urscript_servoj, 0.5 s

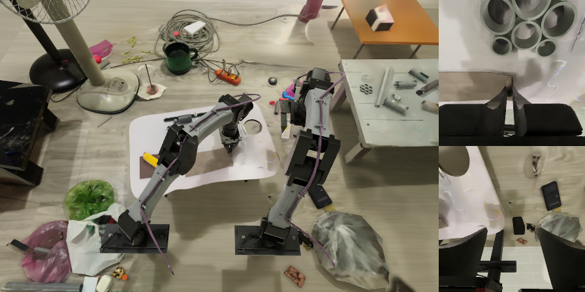R joints -16 111 101 -67 -3 -13, 374 -337 137, 24 -1 -97, -5 -100 0, 85. L joints -41 147 134 -77 -1 -52, 344 -96 24, 3 1 -100, 19 -98 -1, 9. Camera -141 -40 915, 49 -1 -87, 1 -100 2
servoj([-0.2828, 1.9385, 1.7631, -1.1638, -0.0596, -0.2308]) # right
rq_move(6) # right
servoj([-0.7126, 2.5578, 2.3369, -1.3393, -0.0235, -0.9030]) # left
rq_move(230) # left

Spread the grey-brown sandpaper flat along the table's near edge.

servoj([-0.7154, 2.5748, 2.3394, -1.3491, -0.0023, -0.9116]) # left
rq_move(255) # left
